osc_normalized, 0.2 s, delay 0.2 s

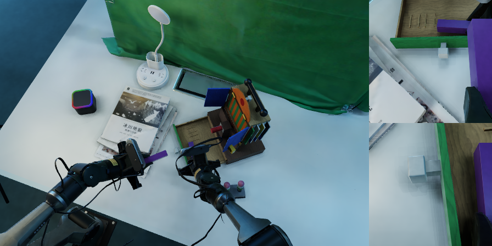R 335 55 33, 52 37 -77, 55 -83 -2, 18. L 238 185 163, 57 -44 -69, -72 -67 -17, 18. Camera 31 -19 1020, 39 15 -91, 35 -94 0

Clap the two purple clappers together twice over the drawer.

[-0.017, -0.027, 0.051, -0.009, 0.002, -0.003, 0.34, 0.000, 0.000, 0.000, 0.000, 0.000, 0.000, 1.00]
